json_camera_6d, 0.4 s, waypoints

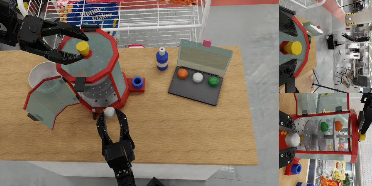R -94 63 812, -26 -79 56, 96 -29 5, 36. L -153 -124 705, 95 23 21, -12 90 -41, 56. Camera 851, -9 -43 -90
{"right": {"position": [-0.094, 0.063, 0.812], "rotation": [-0.123, -0.548, -0.827, 0.957, -0.285, 0.046], "gripper": 0.036}, "left": {"position": [-0.153, -0.124, 0.705], "rotation": [0.283, -0.368, -0.886, -0.123, 0.902, -0.414], "gripper": 0.056}}

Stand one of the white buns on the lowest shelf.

{"right": {"position": [-0.152, 0.025, 0.822], "rotation": [-0.123, -0.531, -0.838, 0.947, -0.315, 0.060], "gripper": 0.025}, "left": {"position": [-0.153, -0.124, 0.705], "rotation": [0.283, -0.367, -0.886, -0.122, 0.902, -0.413], "gripper": 0.056}}
